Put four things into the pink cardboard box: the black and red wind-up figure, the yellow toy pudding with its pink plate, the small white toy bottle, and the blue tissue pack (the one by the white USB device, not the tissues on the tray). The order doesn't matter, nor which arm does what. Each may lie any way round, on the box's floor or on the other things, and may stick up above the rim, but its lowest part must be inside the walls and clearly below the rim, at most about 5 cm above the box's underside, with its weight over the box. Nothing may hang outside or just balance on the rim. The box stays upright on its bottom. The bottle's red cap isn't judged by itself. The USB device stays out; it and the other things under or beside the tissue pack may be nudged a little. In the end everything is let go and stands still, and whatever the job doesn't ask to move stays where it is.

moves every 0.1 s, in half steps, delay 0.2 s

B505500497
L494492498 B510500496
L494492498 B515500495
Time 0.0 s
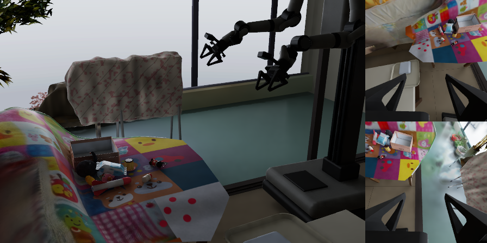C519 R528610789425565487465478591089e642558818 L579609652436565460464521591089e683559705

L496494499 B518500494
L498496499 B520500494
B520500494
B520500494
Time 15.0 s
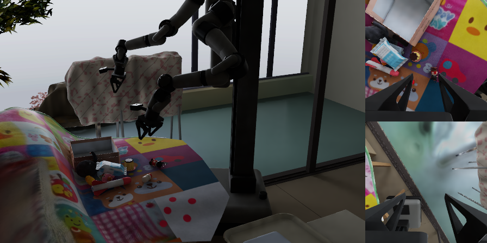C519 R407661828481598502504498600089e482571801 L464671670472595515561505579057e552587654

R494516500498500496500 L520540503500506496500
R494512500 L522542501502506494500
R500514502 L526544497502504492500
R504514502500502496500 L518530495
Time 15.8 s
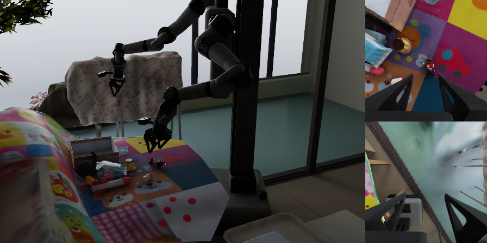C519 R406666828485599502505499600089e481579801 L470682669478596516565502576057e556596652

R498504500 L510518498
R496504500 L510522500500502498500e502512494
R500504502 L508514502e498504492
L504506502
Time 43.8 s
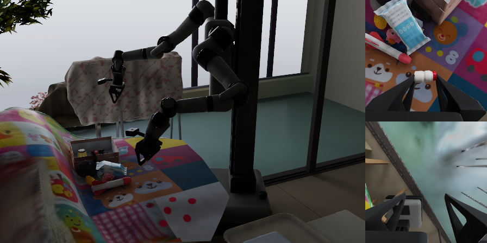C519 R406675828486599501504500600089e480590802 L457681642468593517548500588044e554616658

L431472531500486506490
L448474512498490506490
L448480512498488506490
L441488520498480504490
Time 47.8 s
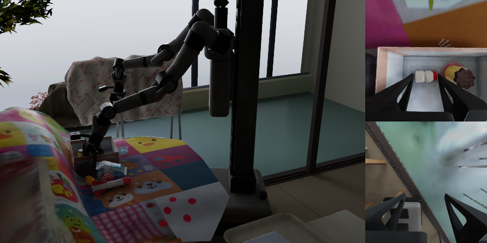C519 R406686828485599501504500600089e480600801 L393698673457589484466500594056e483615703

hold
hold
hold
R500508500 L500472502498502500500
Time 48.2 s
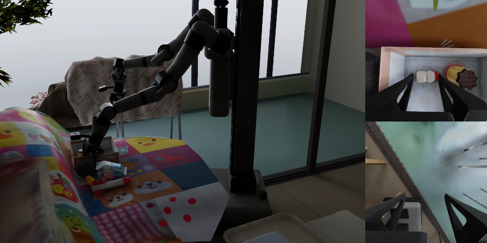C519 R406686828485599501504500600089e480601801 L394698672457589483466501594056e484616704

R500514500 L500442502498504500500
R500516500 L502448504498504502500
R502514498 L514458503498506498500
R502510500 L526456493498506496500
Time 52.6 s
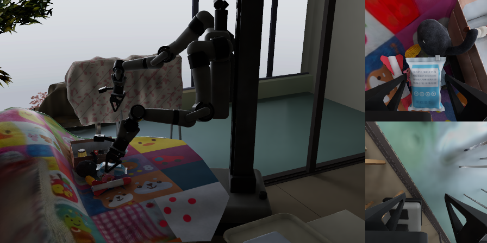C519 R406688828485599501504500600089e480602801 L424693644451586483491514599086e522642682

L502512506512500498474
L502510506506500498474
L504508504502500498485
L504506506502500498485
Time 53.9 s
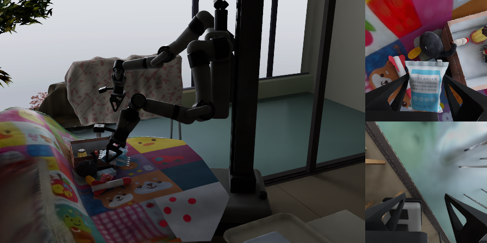C519 R406688828485599501504500600089e480602801 L424678643450586490491506599076e522639677

L502504502
L502504502
L502504502
L502504502
L502504502
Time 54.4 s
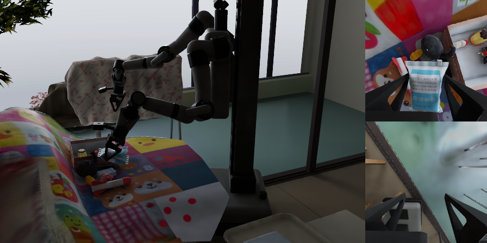C519 R406688828485599501504500600089e480602801 L424678643450586490491506599076e522639676

L502504500
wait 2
L485490525502496498490
L470480547502490498490
L466476539500494502490
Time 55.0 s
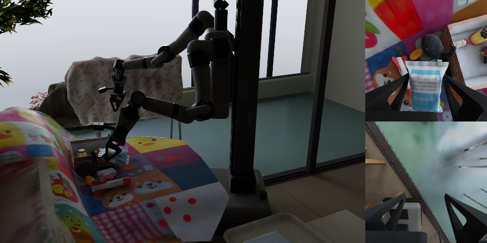C519 R406688828485599501504500600089e480602801 L425678644452587490489505599076e520639678

L465480537500492502490
L466484541500488498490
L460486556502488498490
L456484558502486500490
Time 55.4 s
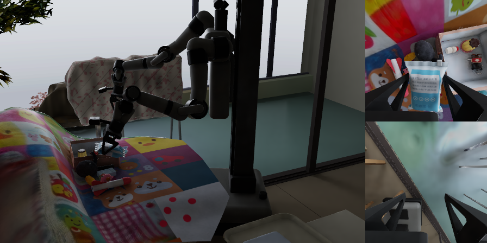C519 R406688828485599501504500600089e480602801 L418674653454588488483504598076e512638685

L458490556502482500490
L460496560504484498490
L460506560504484498490
L458514558504480498490
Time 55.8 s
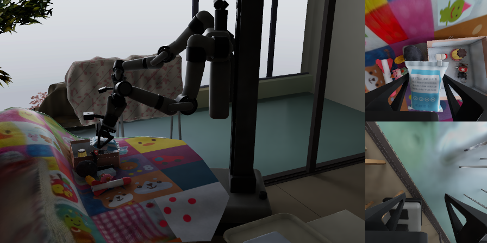C519 R406688828485599501504500600089e480602801 L410672665456588485472502596076e502636698

L460516554504480500490
L466532543502488500490
L471546531500494502490
L483554521
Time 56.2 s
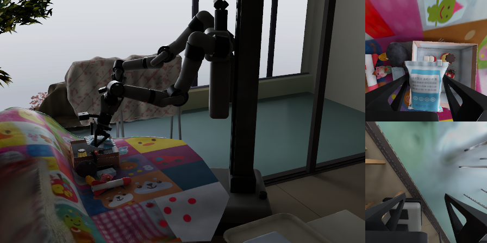C519 R406688828485599501504500600089e480602801 L402677676459590483462500592076e494631712

L492532508
L498528500498496500490
L496528496
L496532498
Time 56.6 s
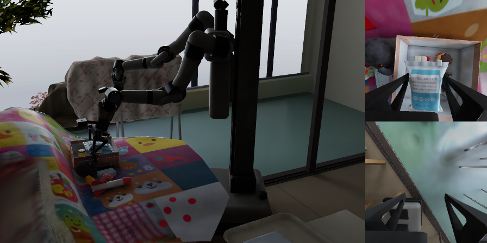C519 R406688828485599501504500600089e480602801 L401685679460590483460499592076e492629716

L498528500e490490510
L496518496e490490510
L490510502500498502490
L490510502
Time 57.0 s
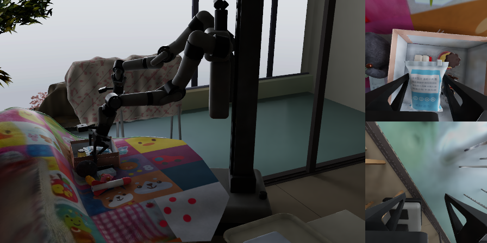C519 R406688828485599501504500600089e480602801 L402691678461590481459501591076e491628717

L494510498
L496512498
L496510496
L496504496498498500514
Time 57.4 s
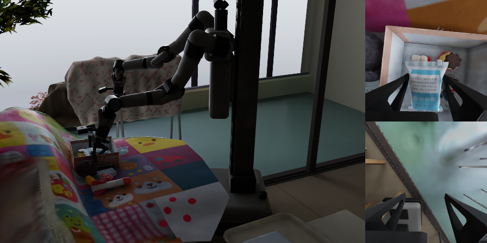C519 R406688828485599501504500600089e480602801 L401694679461590482459500591076e490627718

L496500494498498502514
L494498494496500502511
L496498494
L498498494
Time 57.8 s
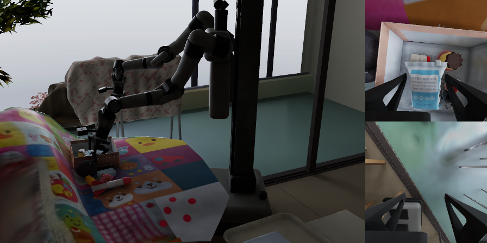C519 R406688828485599501504500600089e480602801 L401695680461590482458500591088e490627718

L498500496
L498500496
hold
hold
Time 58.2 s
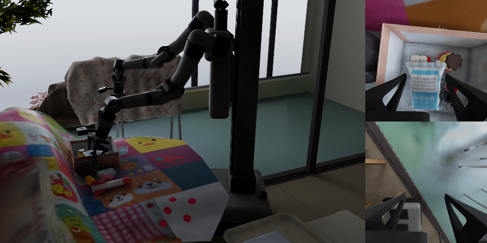C519 R406688828485599501504500600089e480602801 L400694679461590482458500591088e490627718

hold
L500478500
L500456500
L504434500
L506424508
L514424505
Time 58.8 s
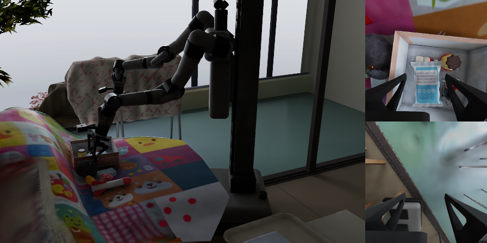C519 R406688828485599501504500600089e480602801 L400686678461590480458502591088e491627719

L524432505
L518466503
L508494500
L506508500
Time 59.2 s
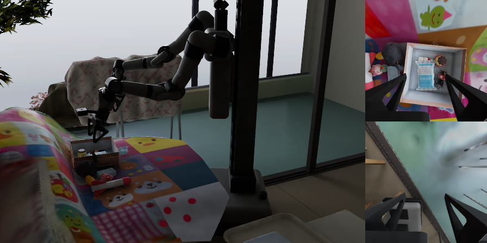C519 R406688828485599501504500600089e480602801 L402670679459589480458500591088e491628720

L506508502
L504506502
L504506502
L504506502
L504504500
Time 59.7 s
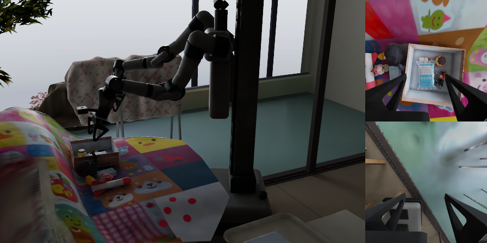C519 R406688828485599501504500600089e480602801 L402671679459589481458500591088e491628719

L502504500
hold
hold
hold
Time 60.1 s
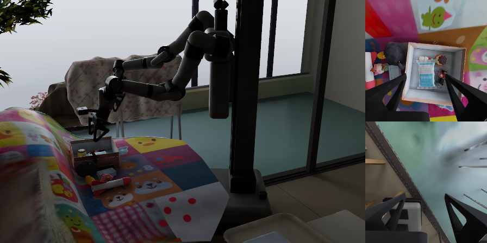C519 R406688828485599501504500600089e480602801 L403671679460590481458500591088e492628719

hold
hold
hold
hold
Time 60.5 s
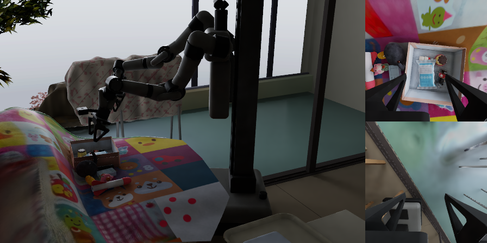C519 R406688828485599501504500600089e480602801 L403671679460590481458500591088e492628719

hold
hold
hold
hold
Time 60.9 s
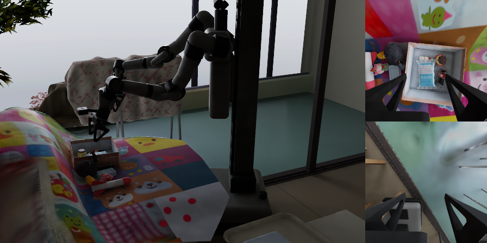C519 R406688828485599501504500600089e480602801 L403672679460590481458500591088e492628719

hold
hold
hold
hold
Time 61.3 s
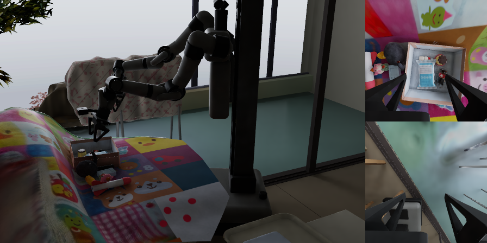C519 R406688828485599501504500600089e480602801 L403672679460590481458500591088e492628719

done
